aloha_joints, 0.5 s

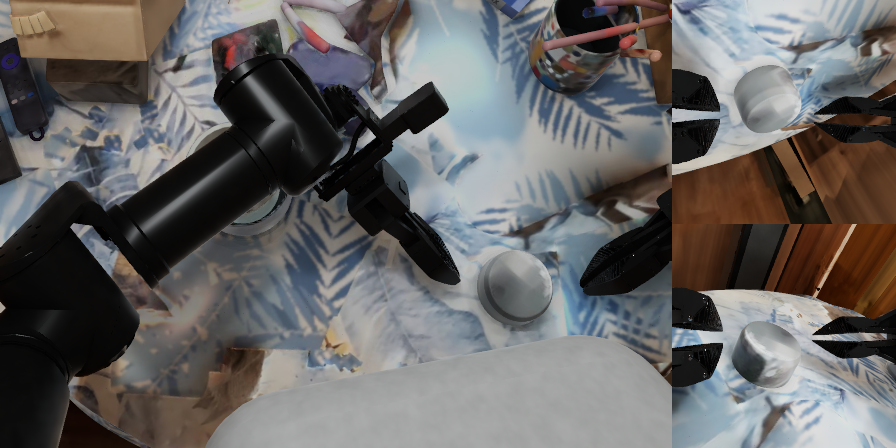R joints -47 -49 73 -58 -35 17 97, 294 -262 56, -54 71 -45, 64 0 -77, 11. L joints -42 14 -59 -70 27 57 -71, 293 -93 53, -53 -71 -46, -64 -1 77, 6. Camera 156 38 894, 22 2 -98, 8 -100 0
[-0.733, 0.238, -1.029, -1.216, 0.471, 0.988, -1.245, 0.06, -0.825, -0.848, 1.281, -1.006, -0.612, 0.288, 1.692, 0.12]

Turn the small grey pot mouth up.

[-0.737, 0.190, -1.044, -1.134, 0.457, 0.940, -1.244, 0.05, -0.813, -0.809, 1.284, -0.969, -0.608, 0.276, 1.675, 0.11]
